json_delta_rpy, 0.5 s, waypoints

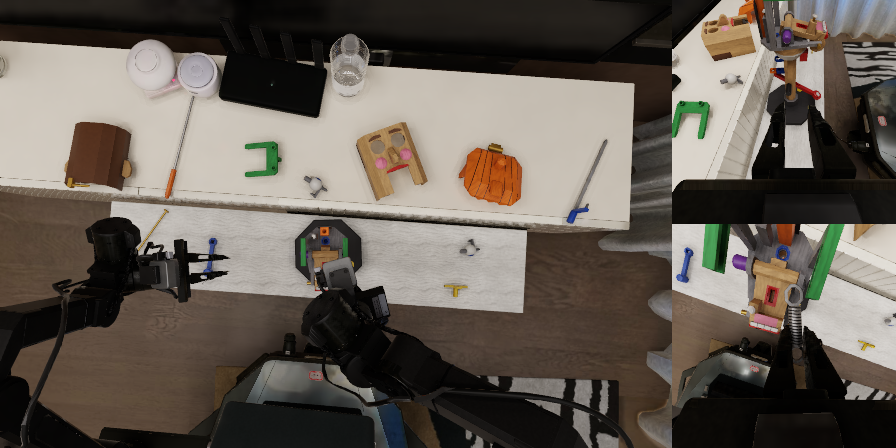R 314 -53 165, 44 18 -88, 34 -94 -2, 10. L 331 164 126, 16 -94 -31, -99 -16 -5, 22. Camera 384 -34 870, 5 1 -100, 8 -100 -1

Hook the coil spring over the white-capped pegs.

{"right": {"position": {"x": 28.6, "y": 30.9, "z": 12.5}, "rotation": {"roll": 0.0, "pitch": 0.0, "yaw": 1.6}, "grip": 0.00}, "left": {"position": {"x": 0.3, "y": 14.4, "z": 6.2}, "rotation": {"roll": -3.4, "pitch": 1.8, "yaw": 0.8}}}
